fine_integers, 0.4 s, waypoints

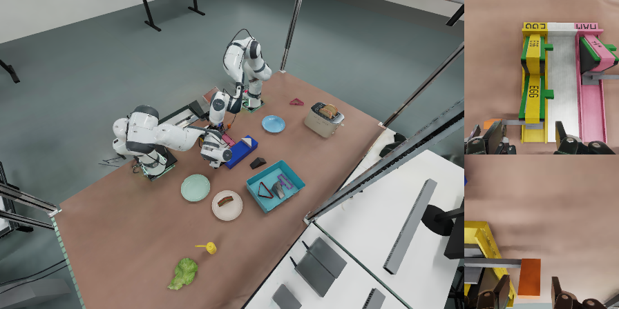R 186 -183 66, -70 3 -71, -5 -100 1, 46. L 166 -93 194, -27 1 -96, 3 100 0, 58. Camera 871 -572 1204, -40 38 -83, 68 73 0
18565,-18274,6570,-28963,713,11858,4599,16638,-9308,19367,-420,-28648,-85,5810

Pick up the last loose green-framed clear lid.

22763,-18316,10913,-28826,750,11992,4619,16651,-9437,19418,-452,-28645,-34,5809
